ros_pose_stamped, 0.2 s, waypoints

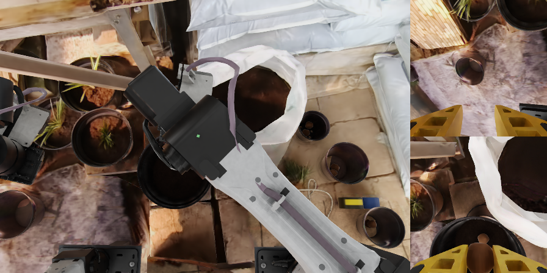R 306 18 376, 35 10 -93, -9 -99 -14, 18. L 230 334 390, 7 40 -92, -25 -88 -40, 25. Camera 166 -21 881, 22 1 -97, 1 -100 -1
right_pose: {position: {x: 0.3058, y: 0.0180, z: 0.3759}, orientation: {x: -0.981, y: 0.058, z: -0.173, w: 0.061}}
right_gripper: {position: 0.0183}
left_pose: {position: {x: 0.2298, y: 0.3339, z: 0.3897}, orientation: {x: -0.970, y: 0.128, z: -0.007, w: 0.205}}
left_gripper: {position: 0.0255}

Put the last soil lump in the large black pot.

right_pose: {position: {x: 0.2514, y: 0.0543, z: 0.3849}, orientation: {x: -0.989, y: -0.011, z: -0.147, w: 0.024}}
right_gripper: {position: 0.0117}
left_pose: {position: {x: 0.2298, y: 0.3338, z: 0.3898}, orientation: {x: -0.970, y: 0.128, z: -0.007, w: 0.205}}
left_gripper: {position: 0.0261}
